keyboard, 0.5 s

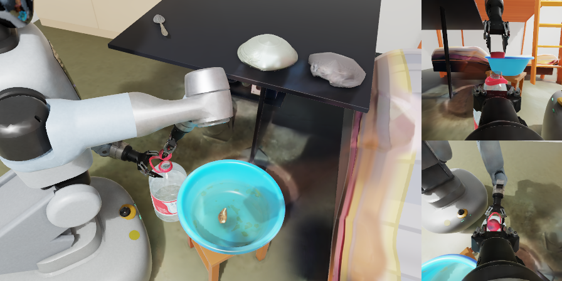R -166 926 819, -43 90 9, 23 1 97, 47. L -173 1043 827, 92 15 -35, -35 0 -94, 79. Camera 1339, 1 72 69, 100 -1 0

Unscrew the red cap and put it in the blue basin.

R> d92 r29 s84 e18 x45 L> f1 z24
